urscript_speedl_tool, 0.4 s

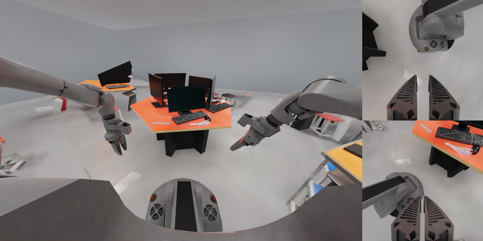R 305 428 425, -30 91 28, 68 0 73, 10. L -368 499 462, 2 100 -3, -10 -2 -99, 39. Base. Camera 587, 1 50 86, 100 -1 0

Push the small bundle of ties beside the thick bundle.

speedl(in_tool([0.000, 0.000, 0.000, 0.00, 0.00, 0.00]), a=5) # right
rq_move(231) # right
speedl(in_tool([-0.001, -0.029, -0.027, 0.07, -0.01, -0.01]), a=5) # left
rq_move(169) # left
set_base([0.000, 0.000, 0.000])
